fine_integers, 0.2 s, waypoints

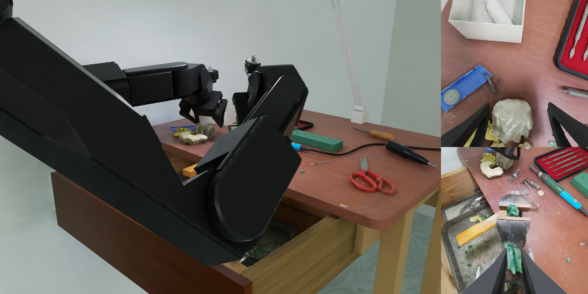R 554 -123 106, 36 63 -69, 86 -51 -1, 17. L 693 149 40, 52 19 -83, 35 -94 1, 71. Camera -75 -667 352, 67 67 -33, 71 -71 0
55402,-12272,10610,-22353,-12751,-9506,1705,69294,14858,3989,-28717,-5224,-8636,7116

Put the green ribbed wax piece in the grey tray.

46979,-9671,5378,-20569,-14942,-9125,0,69015,15383,2586,-28713,-5353,-8178,7266
